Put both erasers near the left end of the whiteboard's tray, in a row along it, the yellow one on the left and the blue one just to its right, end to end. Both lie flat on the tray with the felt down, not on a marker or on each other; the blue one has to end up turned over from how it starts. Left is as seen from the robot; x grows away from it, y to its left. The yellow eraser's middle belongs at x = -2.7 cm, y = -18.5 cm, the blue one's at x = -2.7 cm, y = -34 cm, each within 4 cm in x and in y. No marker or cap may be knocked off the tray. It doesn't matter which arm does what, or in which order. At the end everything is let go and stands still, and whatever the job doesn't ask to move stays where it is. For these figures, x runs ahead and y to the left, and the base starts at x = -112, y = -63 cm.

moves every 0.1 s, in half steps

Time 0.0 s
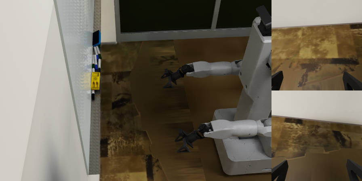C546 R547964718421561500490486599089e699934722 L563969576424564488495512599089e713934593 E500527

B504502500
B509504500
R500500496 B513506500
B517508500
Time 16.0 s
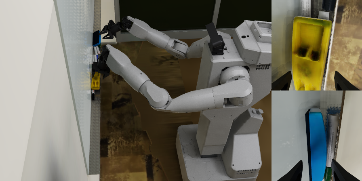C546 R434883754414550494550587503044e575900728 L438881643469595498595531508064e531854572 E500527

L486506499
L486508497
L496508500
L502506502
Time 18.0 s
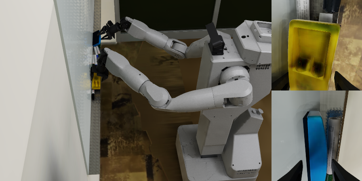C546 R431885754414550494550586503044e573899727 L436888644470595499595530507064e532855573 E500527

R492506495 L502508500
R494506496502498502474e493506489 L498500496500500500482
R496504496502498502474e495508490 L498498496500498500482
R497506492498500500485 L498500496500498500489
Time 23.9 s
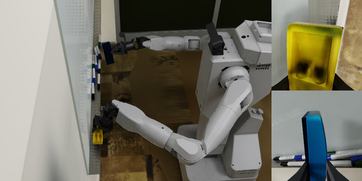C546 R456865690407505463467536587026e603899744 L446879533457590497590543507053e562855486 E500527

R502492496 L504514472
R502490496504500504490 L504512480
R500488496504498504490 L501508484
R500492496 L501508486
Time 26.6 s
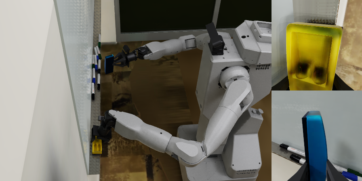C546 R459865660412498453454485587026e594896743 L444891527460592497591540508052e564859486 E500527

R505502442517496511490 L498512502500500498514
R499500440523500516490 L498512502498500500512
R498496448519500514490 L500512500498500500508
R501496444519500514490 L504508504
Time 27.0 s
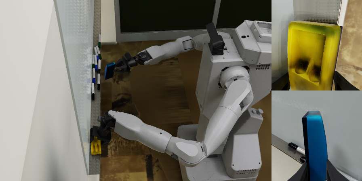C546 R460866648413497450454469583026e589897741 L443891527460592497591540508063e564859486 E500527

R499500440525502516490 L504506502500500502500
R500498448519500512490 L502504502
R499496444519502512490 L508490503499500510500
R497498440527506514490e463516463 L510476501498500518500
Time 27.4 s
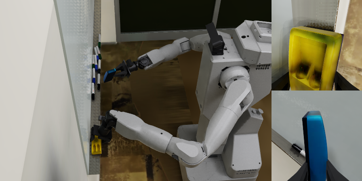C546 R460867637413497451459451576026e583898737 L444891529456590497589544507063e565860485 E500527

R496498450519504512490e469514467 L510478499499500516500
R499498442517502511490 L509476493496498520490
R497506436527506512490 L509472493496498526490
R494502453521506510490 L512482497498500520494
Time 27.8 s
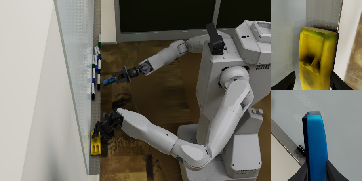C546 R461869625412499453464435567026e577899731 L445885530443582496582558506052e570861482 E500527

R492492449519506512490 L504500494499500512490
R491498443527510512490 L495510494499498508490
R492500457519508508490 L496510498500500504494
R494494449519506508490 L492504497
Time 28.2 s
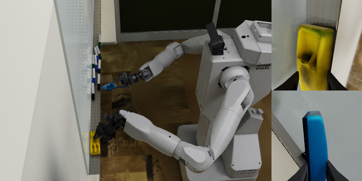C546 R460869615410501456471423557026e568898724 L445886528439579496579561506042e572862480 E500527

R491500443527512510490 L484498497
R488504433535514511490e439494441 L482496496
R488496425533514509490 L484496501
R488496431532516507490 L490496503
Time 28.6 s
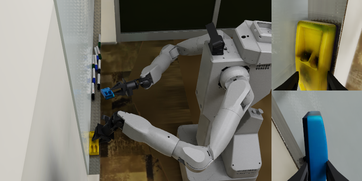C546 R459872603406506466480410539026e559897715 L443887527440580495580560507042e571862481 E500527

R486494433532516507490 L494496503
R480494432530514507490 L502488502
R480502424526514504490 L508482501498500502500
R488526425522514500490e533588348 L510480499e504502498
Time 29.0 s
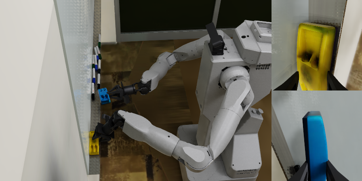C546 R455868593403506476488403523026e554901698 L444885528439579496579561506042e572862481 E500527

R485544414529516494490e526572340 L522466496500498498500e509496491
R478540408533520495490e514550337 L533456493
R480524426526516496490e510534366 L529470492500500498500
R472516429522516498490e496512381 L529458488498500498500
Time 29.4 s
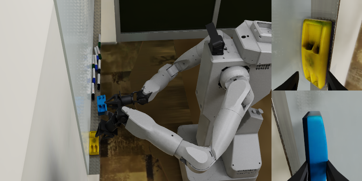C546 R452875582402512486487401506026e556909677 L449879527441580495580559506042e574860478 E500527

R466518431520512498490e489498395 L537448489
R467518441514508497490 L537440489500500498500
R483506466506504501490 L535440487
R493498491e519516462 L533448487
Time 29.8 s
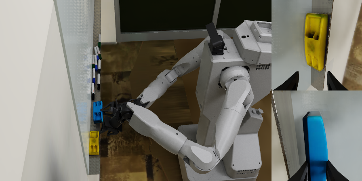C546 R447877572401515491485401498026e555908664 L456869525442582495581558506042e576855475 E500527

Re535528463 L531454489500498498500
R504512498 L525464492
R512520483 L517466493
R505510492e535524463 L516474495
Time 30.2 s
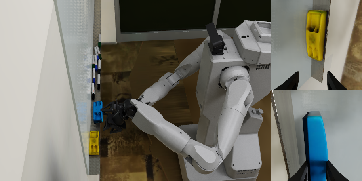C546 R447878572401515491485401498026e559911660 L460862524443582495582557506042e578852473 E500527

Re542528451 L514480495e504502496
R502504500 L512484495e502504498
R511518485 L508488499
R498506502e533520465 L510496499
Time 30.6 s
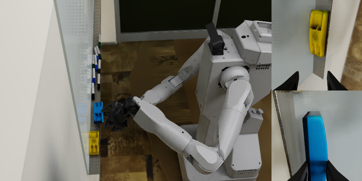C546 R448878572401515492485401498026e563914655 L462857524443582496582557507042e579851472 E500527

R491494513e536520459 L510494497
L510490495
R509510489 L506494497
R500504502 L502496498
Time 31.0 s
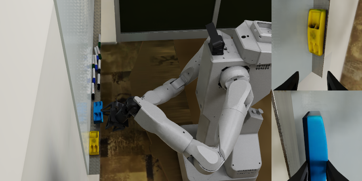C546 R448878572401515492485401499026e566915651 L464857523443582496582557506042e580851471 E500527

R493498509
R496496506
hold
hold
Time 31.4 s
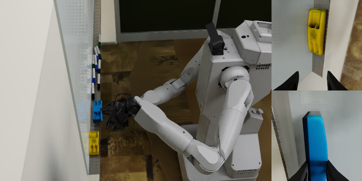C546 R447877573401515492486401499026e567915651 L464857523443582495582557507042e580851471 E500527

R500504502
R500504502
hold
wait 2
R500516482
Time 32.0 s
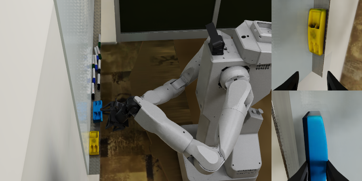C546 R447877573401514492486401499026e567916650 L464857523443582495582557507042e580851471 E500527

R501526468
R503528470
R504528476e522510472
R501526484e524510474
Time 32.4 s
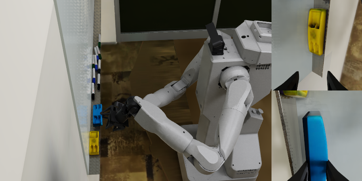C546 R447881568401514493486401499026e569916646 L464857523443582495582557507042e580851471 E500527

R502528482500500500490
R503528484
R501520488
R501518492
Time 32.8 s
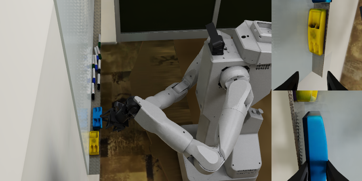C546 R447885566401513493487401498026e572917643 L464857523443582495582557507042e580851471 E500527

R501518494
R501520494
R500522496
R502516496500500500522
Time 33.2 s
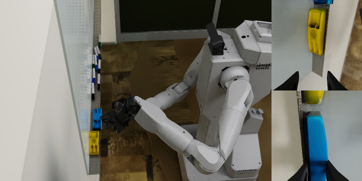C546 R447887566401513493487401498028e572917643 L464857523443582495582557507042e580851471 E500527

R502508498500500502522e509506493
R502506496500500500516
R503510494
R500508498
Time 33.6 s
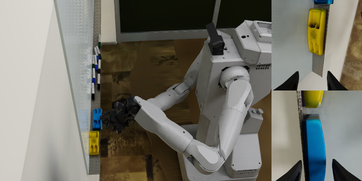C546 R447887565401512492488401498046e573917642 L464857523443582495582557507042e580851471 E500527

R500508502
R500506502
R500504500
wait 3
R509502511501500492500
R518502522499500484500
R517494517499500492500
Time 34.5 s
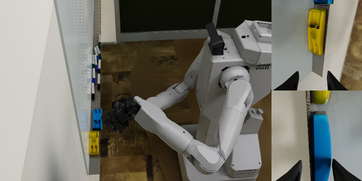C546 R449888567402519492481402499046e573918643 L464857523443582495582557507042e580851471 E500527

R509496511
R508514505
R510522503
R506526503
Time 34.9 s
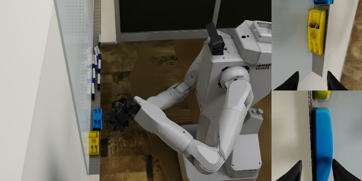C546 R451890568402520493480402499046e575919644 L464857523443582495582557507042e580851471 E500527

R500526502
R492520501
R488516499
R486508499
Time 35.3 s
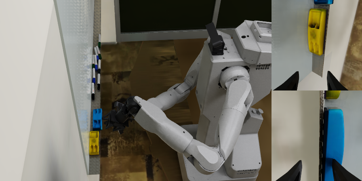C546 R450894568402520493480402498046e575919644 L464857523443582495582557507042e580851471 E500527

R484502501
R482498500
R482496498
R484498497
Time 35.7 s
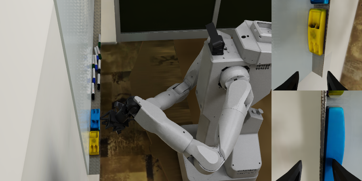C546 R446894568402520493480402498046e574918644 L464857523443582495582557507042e580851471 E500527

R484498499
R486496499
R486500501
R490500501
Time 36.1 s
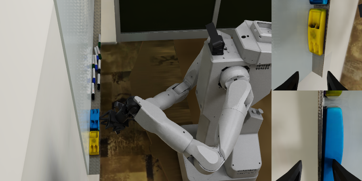C546 R445893568402519493481402498046e574918643 L464857523443582495582557507042e580851471 E500527

R490500501
R504500502
R518498504
R542484508
R559474513
R549482510
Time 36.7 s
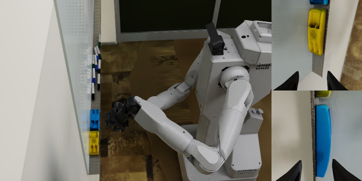C546 R453889569402519492481402499046e576920646 L464857523443582495582557507042e580851471 E500527

R541476512
R541464512
R541448514e516510499
R535446511e515508491
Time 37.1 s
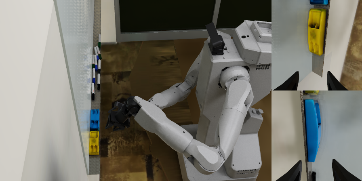C546 R460882571402519493481402498046e577921648 L464857523443582495582557507042e580851471 E500527

R522474502
R510490499
hold
hold
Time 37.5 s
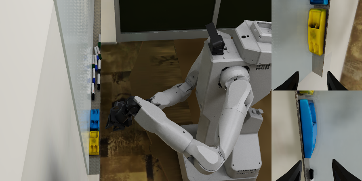C546 R462879572402519493481402499046e579921647 L464857523443582495582557507042e580851471 E500527

hold
hold
hold
hold
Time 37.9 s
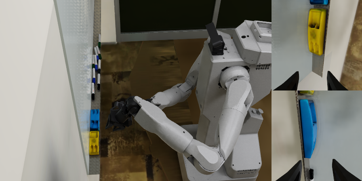C546 R462879572402519493481402499046e579921647 L464857523443582495582557507042e580851471 E500527

hold
hold
hold
hold
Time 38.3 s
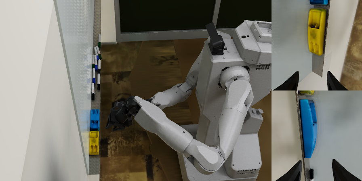C546 R462879572402519493481402498046e579921647 L464857523443582495582557507042e580851471 E500527

hold
hold
hold
hold
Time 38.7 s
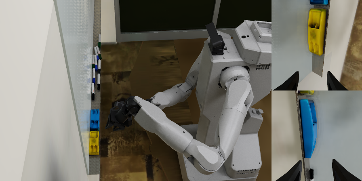C546 R462879572402520493481402498046e579921647 L464857523443582495582557507042e580851471 E500527

done
